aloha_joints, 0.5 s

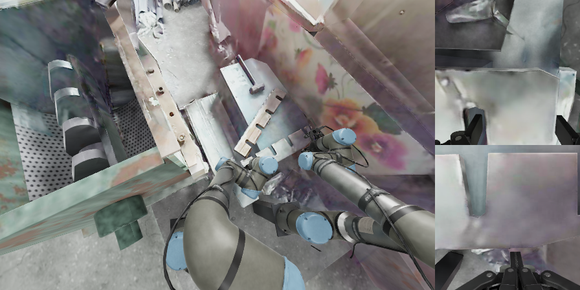R joints -97 -95 -138 -34 87 -27, 361 -472 21, 5 -6 -100, 34 -94 8, 1. L joints -128 -113 -126 -24 93 119, 317 -128 -17, 11 -4 -99, -38 92 -8, 87. Camera 219 144 895, 26 -9 -96, -12 -99 6
[-2.240, -1.972, -2.195, -0.414, 1.627, 2.074, 1.00, -1.688, -1.665, -2.414, -0.600, 1.518, -0.476, 0.01]

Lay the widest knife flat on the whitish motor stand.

[-2.242, -1.974, -2.204, -0.402, 1.628, 2.071, 1.00, -1.686, -1.680, -2.411, -0.590, 1.518, -0.474, 0.00]
